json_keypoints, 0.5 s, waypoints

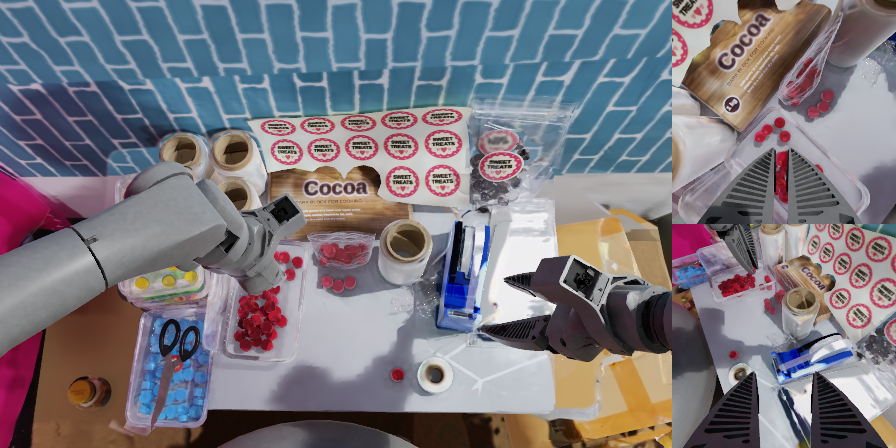R 488 -275 167, 25 44 -86, 87 -50 0, 71. L 573 65 78, 13 -9 -99, -78 -62 -5, 15. Base. Camera 314 -74 954, 36 4 -93, 0 -100 -4
{"right": {"points": [458.1, -327.5, 270.4, 448.4, -252.3, 166.9, 527.3, -297.9, 166.4]}, "left": {"points": [556.5, 75.5, 196.3, 559.2, 54.1, 77.0, 586.2, 75.6, 78.7]}, "base": [0.0, 0.0, 0.000]}

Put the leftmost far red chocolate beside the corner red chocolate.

{"right": {"points": [458.1, -327.5, 270.5, 447.9, -252.0, 167.0, 527.6, -298.1, 166.5]}, "left": {"points": [423.2, -65.9, 177.2, 423.3, -85.7, 57.9, 450.6, -71.5, 59.5]}}
